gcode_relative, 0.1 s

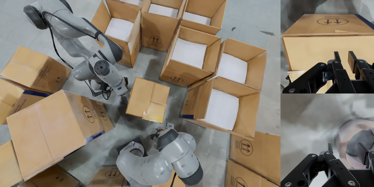R 335 -360 63, 0 -9 -100, -100 -9 1, 46. L 164 120 471, 13 -11 -99, 66 75 0, 20. Camera 184 -78 1204, 8 17 -98, 90 -44 0

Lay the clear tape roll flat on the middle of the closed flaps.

T1 G91 G1 X-0.1 Y-0.2 Z-4.7 A-0.2 B-0.2 C-0.4 S6.3
T2 G91 G1 X0.0 Y0.0 Z0.0 A0.0 B0.0 C0.0 S19.5
